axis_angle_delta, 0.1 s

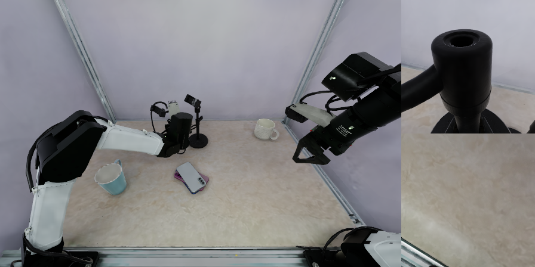R 194 -282 286, 28 20 -94, 58 -81 0, 91. L 487 114 182, 96 23 -15, 25 -96 10, 16. Camera -84 1 575, 77 0 -64, 0 -100 0

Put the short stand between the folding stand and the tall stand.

right position: 0.0 0.0 0.0; gripper: 9.2
left position: 1.5 2.2 -1.2; rotation: 0.02 -0.09 -1.00 4.4; gripper: 0.0
